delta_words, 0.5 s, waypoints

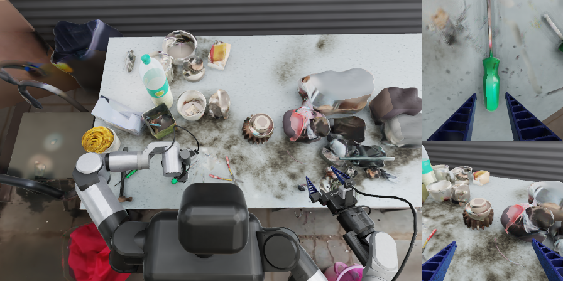R 403 912 189, -34 27 90, 93 -2 36, 103. L -162 1126 226, 0 100 0, 68 0 -74, 41. Camera 1171, -1 94 33, 100 1 0

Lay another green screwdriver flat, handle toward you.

L left 1 down 28 near 3 tipaway 0 close 5
